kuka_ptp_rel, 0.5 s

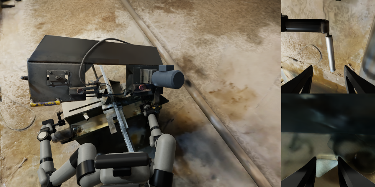R joints -10 0 -5 -63 -8 25 -16, 597 -114 455, 66 26 -70, 37 -93 0, 31. L joints 22 55 29 -97 -37 0 -54, 385 585 547, 42 23 -88, -83 -29 -47, 47. Camera -110 -49 1725, 54 -3 -84, -4 -100 1

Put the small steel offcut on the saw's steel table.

R: PTP_REL {A1 0.23, A2 0.19, A3 -0.25, A4 -0.36, A5 0.29, A6 -0.16, A7 0.08}
R: GRIP(29.9)
L: GRIP(48.1)
